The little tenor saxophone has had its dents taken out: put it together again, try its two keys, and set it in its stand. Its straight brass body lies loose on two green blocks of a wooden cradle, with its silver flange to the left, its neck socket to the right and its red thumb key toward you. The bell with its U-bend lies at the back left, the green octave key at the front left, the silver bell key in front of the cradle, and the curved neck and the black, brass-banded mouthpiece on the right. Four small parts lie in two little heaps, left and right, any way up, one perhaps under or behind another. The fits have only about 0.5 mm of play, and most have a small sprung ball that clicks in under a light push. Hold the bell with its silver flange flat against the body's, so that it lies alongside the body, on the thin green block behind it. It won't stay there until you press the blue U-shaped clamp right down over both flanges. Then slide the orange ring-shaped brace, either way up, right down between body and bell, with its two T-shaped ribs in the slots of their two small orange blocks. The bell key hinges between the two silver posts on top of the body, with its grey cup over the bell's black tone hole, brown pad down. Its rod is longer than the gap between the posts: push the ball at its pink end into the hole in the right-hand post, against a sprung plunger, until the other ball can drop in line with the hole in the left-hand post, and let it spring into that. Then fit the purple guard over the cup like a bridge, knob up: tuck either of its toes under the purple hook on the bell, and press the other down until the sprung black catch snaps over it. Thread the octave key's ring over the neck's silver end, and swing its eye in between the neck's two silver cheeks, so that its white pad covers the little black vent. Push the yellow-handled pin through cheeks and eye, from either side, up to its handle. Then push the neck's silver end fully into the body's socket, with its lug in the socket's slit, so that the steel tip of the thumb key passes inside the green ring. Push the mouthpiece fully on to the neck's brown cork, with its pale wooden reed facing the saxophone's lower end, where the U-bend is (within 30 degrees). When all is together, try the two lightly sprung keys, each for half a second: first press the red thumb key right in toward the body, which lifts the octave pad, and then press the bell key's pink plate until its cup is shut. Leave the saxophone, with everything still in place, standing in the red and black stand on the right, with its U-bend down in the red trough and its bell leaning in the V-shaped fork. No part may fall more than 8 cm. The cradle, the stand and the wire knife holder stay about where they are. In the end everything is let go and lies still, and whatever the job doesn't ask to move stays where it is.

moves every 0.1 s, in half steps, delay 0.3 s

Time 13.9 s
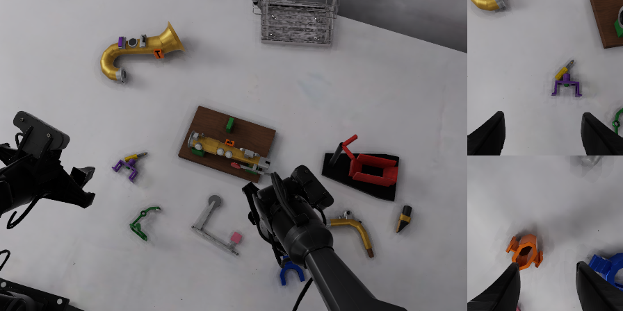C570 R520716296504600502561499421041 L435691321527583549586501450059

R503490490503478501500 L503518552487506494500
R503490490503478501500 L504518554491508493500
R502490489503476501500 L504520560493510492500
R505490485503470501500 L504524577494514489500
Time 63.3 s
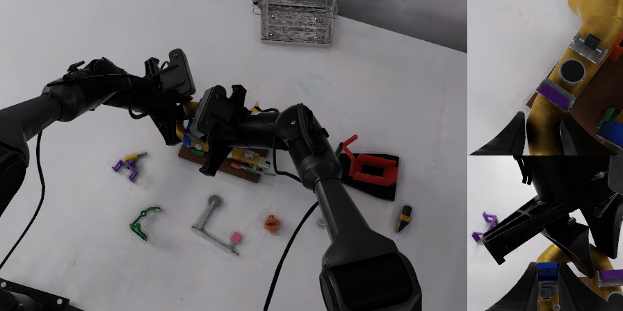C570 R481699339425559528534498594013 L480710354555581521527506404028

R502534493495500498490
R502536493495500498490
R504542492495500498490 L504500499
R506544492492500496490 L504500499
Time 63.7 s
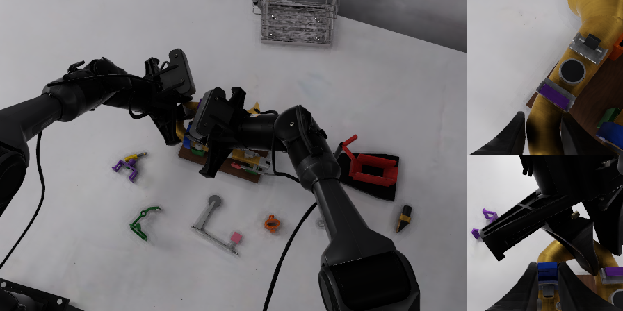C570 R481701339425560528534499594013 L480710354555581521527506404028

R506548492492500496490 L504500499
R506554492490500497490 L504500499
R505556490490500497490
R505560490490500495490
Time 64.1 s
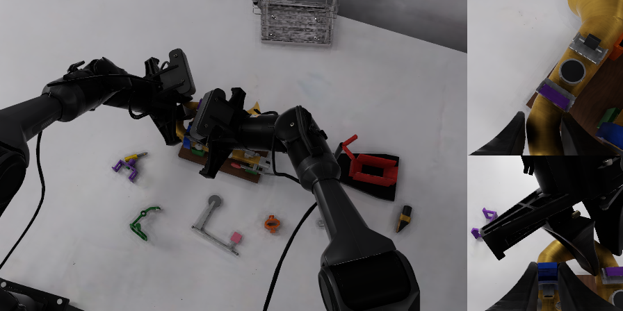C570 R481701339425560528533498594013 L480710354555581521527506404028

R507564489490500495490
R507566489490500495490
R507564489490500495490
R507564489490500495490
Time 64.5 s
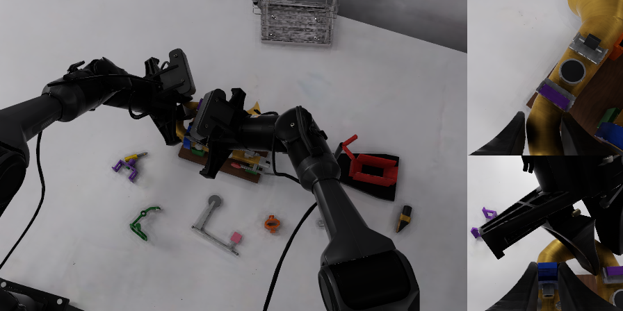C570 R481702339425559528533498594013 L480710354555581521527506404028

R507564489489500493490
R507562489489500493490
R507562489490500495490
R507562489490500495490
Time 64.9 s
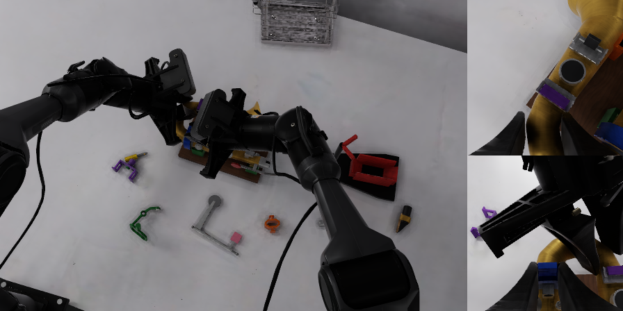C570 R481702339424559527533498594013 L480710354555581521527506404028

R507562489489500493490
R507562489489500493490
R509566488489500493490
R512570485487500494490
R512574485487500494490
R511578483487500494490
R510576481487498494490
R509576482487498494490
R509576482487500492490
R509576482487500492490
R511576483487500492490
R511576483487500492490
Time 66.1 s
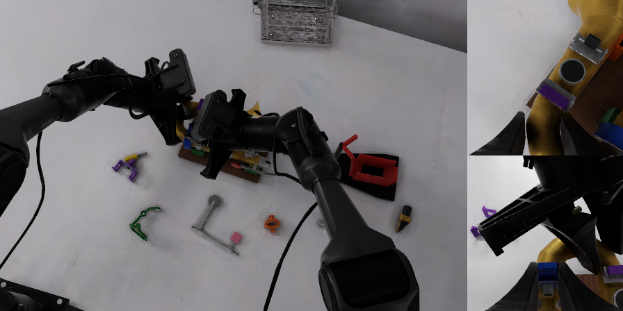C570 R481702339424559527533498595013 L480710354555581521527506404028

R511576483485500493490
R511574483485500493490
R510580481485500493490
R508584480487500492490
R510588480487498492490
R512592479484500491490
R512590481484500491490
R512590481484500491490
R512590481484500491490
R512590481484500491490
